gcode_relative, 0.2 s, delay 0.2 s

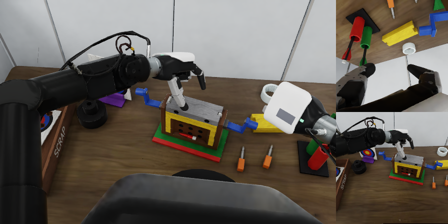R 437 -247 235, 52 -34 -78, 55 84 1, 55, tips -5 103 186, -5 176 181, -14 122 115, -33 124 111, -52 128 109. L 536 -29 195, -35 -51 -79, 83 -56 0, 74, tips 9 94 185, 8 186 179, 17 123 114, 36 124 110, 55 128 108. Camera -3 21 815, 61 2 -79, 4 -100 0

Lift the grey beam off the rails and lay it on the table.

T1 G91 G1 X0.0 Y0.0 Z0.0 A0.0 B0.0 C0.0 S61.6
T2 G91 G1 X0.7 Y-0.3 Z-0.3 A0.0 B0.0 C0.0 S81.4
